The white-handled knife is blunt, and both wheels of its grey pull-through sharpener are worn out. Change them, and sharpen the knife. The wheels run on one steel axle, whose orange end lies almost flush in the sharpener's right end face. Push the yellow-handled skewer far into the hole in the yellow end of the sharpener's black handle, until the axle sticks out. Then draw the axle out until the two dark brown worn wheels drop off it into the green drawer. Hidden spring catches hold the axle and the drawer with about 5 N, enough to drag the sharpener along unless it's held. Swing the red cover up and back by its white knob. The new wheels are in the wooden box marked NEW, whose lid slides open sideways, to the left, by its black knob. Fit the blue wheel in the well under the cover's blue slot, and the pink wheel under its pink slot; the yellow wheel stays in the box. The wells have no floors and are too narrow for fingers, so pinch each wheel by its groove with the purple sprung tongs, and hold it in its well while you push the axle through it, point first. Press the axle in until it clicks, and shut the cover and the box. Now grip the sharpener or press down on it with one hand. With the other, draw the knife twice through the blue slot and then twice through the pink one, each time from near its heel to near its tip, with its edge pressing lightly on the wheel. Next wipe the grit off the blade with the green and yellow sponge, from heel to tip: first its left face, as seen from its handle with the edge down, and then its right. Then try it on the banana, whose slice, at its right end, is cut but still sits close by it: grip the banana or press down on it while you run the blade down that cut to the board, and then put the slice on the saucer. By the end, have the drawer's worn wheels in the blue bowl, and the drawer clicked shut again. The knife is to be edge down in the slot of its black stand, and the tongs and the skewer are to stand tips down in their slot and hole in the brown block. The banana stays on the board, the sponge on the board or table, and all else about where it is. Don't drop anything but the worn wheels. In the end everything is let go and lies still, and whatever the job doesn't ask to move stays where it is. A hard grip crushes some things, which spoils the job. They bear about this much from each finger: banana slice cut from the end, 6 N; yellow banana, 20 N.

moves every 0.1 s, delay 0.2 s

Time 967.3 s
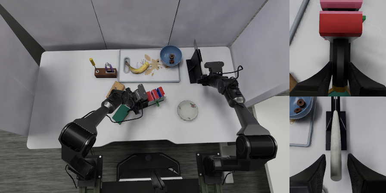C573 R577714348495584553600499510035 L490733320533594512537498407025

R499502505
R499499502
hold
R499499501501501500465
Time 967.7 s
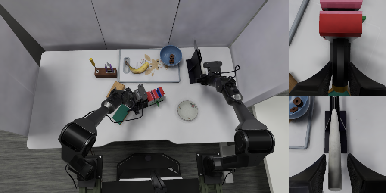C573 R577716349495584554600499510035 L490733320533594512537498407025

R499499501501501500465
R499499501500501501479
R499499501500501501482
R499499501500500501482
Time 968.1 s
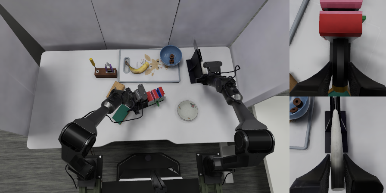C573 R577716350496584554600499509019 L490733320533594512537498407025

R499499501501500501482
R499491501
R499483501
R499464500
R499447500
R499433500
R498429499
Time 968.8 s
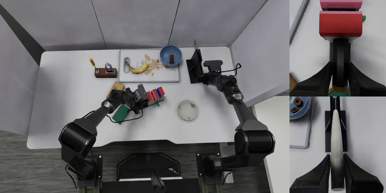C573 R577710349496585552600499510019 L490733320533594511537498407025

R483433492505499501490
R469438486507498502490
R450449476509496503490
R438456469511494504490
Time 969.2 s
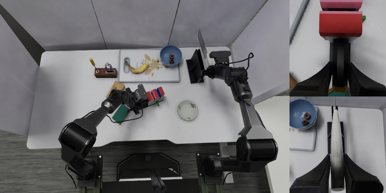C573 R574690349495584555599499510019 L490733320533594511537498407025

R432470462510492505490
R431483457508491506490
R434499455505491505490
R436509454503491505490
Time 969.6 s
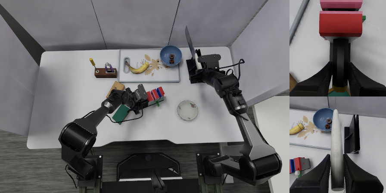C573 R553681337487579560598502519019 L490733320533594511537498407025

R443522454500491503490
R448531454498490501490
R457538456497491499490
R464542459496491497490
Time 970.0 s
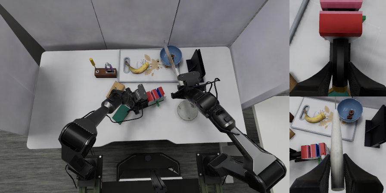C573 R532691318479580556595503531019 L490733320533594511537498407025

R476541472498494498490
R485540484499496499490
R492533494
R495526499
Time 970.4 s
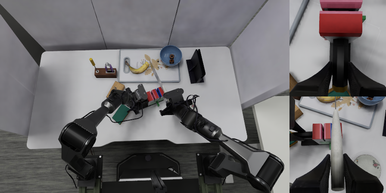C573 R526705309479583551593501537019 L490733320533594511537498407025

R496514500
R496505500
R497500500
R497499500
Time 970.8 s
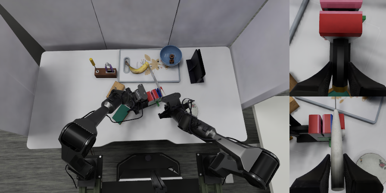C573 R525711309479583552593501537019 L490733320533594511538498407025

R497499499
R498499499
R498499499
R498499499
R498499499
R498499499
R498499499
R498499499
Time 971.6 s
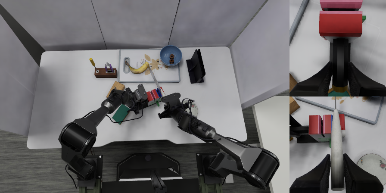C573 R525711309479583552593501537019 L490733320533594511538498407025

hold
hold
hold
R499505500
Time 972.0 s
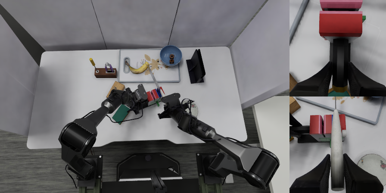C573 R525711309478583552593501537019 L490733320533594511538498407025

R499511500501500499490
R498518500
R498523500500500498490
R498524501
R499523501
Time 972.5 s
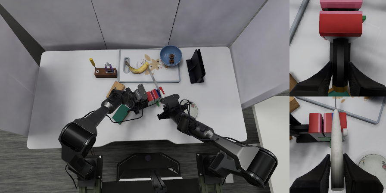C573 R524716308479582553593500537019 L490733320533594511538498407025

R501518498
R503515494
R506508486
R509504479
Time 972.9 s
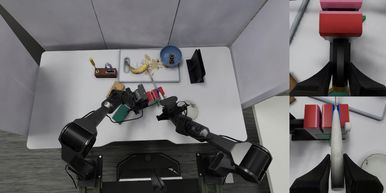C573 R524721308478582553593500537019 L490733320533594511538498407025

R513503472
R514502470
R516502469499500497490
R516502469499500497490
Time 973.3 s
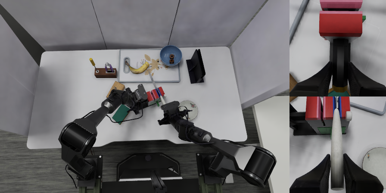C573 R527721300477582553593502537019 L490733320533594511537498407025

R517503469499500497490
R517503469499501497490
R517503469499501497490
R517503470500501497490
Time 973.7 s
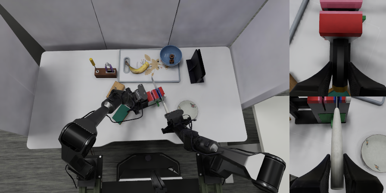C573 R530721291477582553593501538019 L490733320533594511537498407025

R517504470
R517505471
R516501476
R514496480
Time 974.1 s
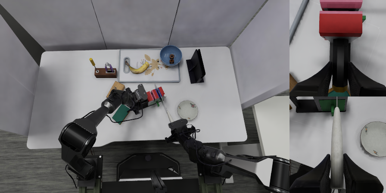C573 R534721281478582552593501538019 L490733320533594511537498407025

R509478492
R505463502
R497457519
R492458533
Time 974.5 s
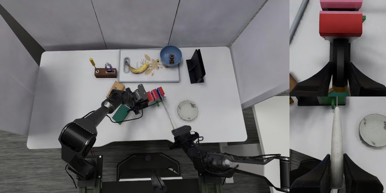C573 R535715277477582553592501538019 L490733320533594511537498407025

R487475550
R482491561
R479507562
R477516558
